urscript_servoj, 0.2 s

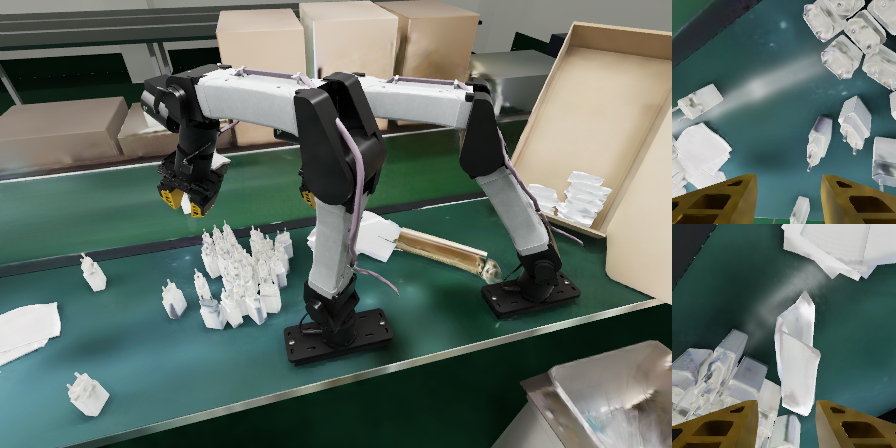R joints 61 128 128 -83 2 105, 224 189 160, 8 9 -99, -69 -71 -12, 27. L joints 43 84 79 -65 -10 72, 216 450 211, 13 36 -92, -43 -82 -38, 30. Camera -361 305 613, 74 -19 -65, -24 -97 0
servoj([1.0644, 2.2374, 2.2322, -1.4541, 0.0297, 1.8364]) # right
rq_move(182) # right
servoj([0.7437, 1.4604, 1.3741, -1.1374, -0.1697, 1.2527]) # left
rq_move(174) # left

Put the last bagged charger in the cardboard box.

servoj([1.0766, 2.2643, 2.2574, -1.4521, 0.0477, 1.8736]) # right
rq_move(180) # right
servoj([0.7813, 1.4838, 1.4350, -1.1298, -0.1236, 1.2942]) # left
